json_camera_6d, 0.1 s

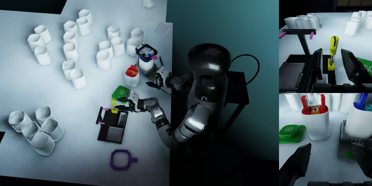R 66 -81 1303, -81 -19 56, 51 -70 50, 76. L -105 51 1156, -97 -3 24, 16 -82 55, 36. Camera 1090, 0 -56 -83
{"right": {"position": [0.066, -0.081, 1.303], "rotation": [-0.301, -0.688, -0.660, 0.510, -0.701, 0.499], "gripper": 0.076}, "left": {"position": [-0.105, 0.051, 1.156], "rotation": [-0.185, -0.576, -0.796, 0.160, -0.817, 0.554], "gripper": 0.036}}

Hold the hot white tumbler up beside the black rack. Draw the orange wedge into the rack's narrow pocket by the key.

{"right": {"position": [0.016, -0.080, 1.306], "rotation": [-0.288, -0.645, -0.708, 0.398, -0.753, 0.524], "gripper": 0.080}, "left": {"position": [-0.102, 0.045, 1.156], "rotation": [-0.173, -0.574, -0.801, 0.176, -0.818, 0.548], "gripper": 0.036}}
